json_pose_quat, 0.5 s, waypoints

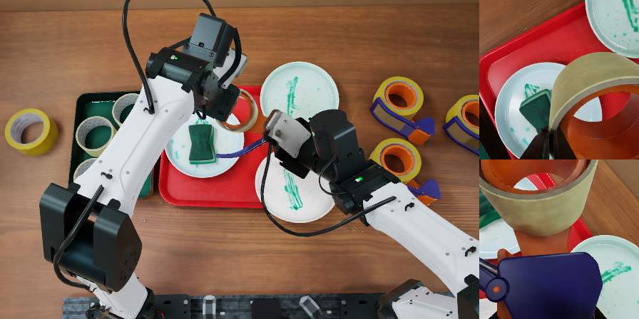R 337 -36 149, 62 49 -61, 77 -55 34, 39. L 394 93 187, 33 -10 -94, -47 -88 -7, 5. Camera 27 36 890, 33 1 -94, 0 -100 -2
{"right": {"position": [0.337, -0.036, 0.149], "rotation": [0.051, -0.762, -0.473, -0.439], "gripper": 0.039}, "left": {"position": [0.394, 0.093, 0.187], "rotation": [0.009, 0.953, -0.246, 0.177], "gripper": 0.005}}

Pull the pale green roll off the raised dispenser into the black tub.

{"right": {"position": [0.337, -0.034, 0.151], "rotation": [0.031, -0.783, -0.468, -0.408], "gripper": 0.000}, "left": {"position": [0.396, 0.104, 0.229], "rotation": [0.043, 0.948, -0.253, 0.187], "gripper": 0.000}}
